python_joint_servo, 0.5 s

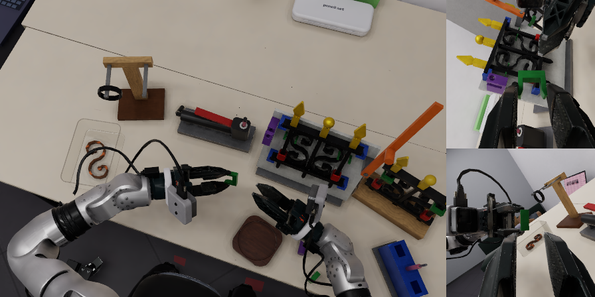R joints -35 -50 39 4 88 6 51, 289 -34 157, 27 93 25, 83 -9 -55, 24. L joints -26 63 -28 -22 -8 -14 -21, 289 38 167, 46 -88 -13, -55 -16 -82, 24. Camera 75 -34 922, 34 12 -93, 32 -95 0
right.servo_j([-0.605, -0.878, 0.684, 0.066, 1.541, 0.111, 0.887])
right.gripper.move(0.024)
left.servo_j([-0.451, 1.093, -0.481, -0.383, -0.144, -0.244, -0.363])
left.gripper.move(0.024)

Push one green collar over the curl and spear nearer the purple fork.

right.servo_j([-0.659, -0.816, 0.705, 0.036, 1.533, 0.130, 0.799])
right.gripper.move(0.025)
left.servo_j([-0.451, 1.092, -0.479, -0.383, -0.143, -0.248, -0.360])
left.gripper.move(0.013)
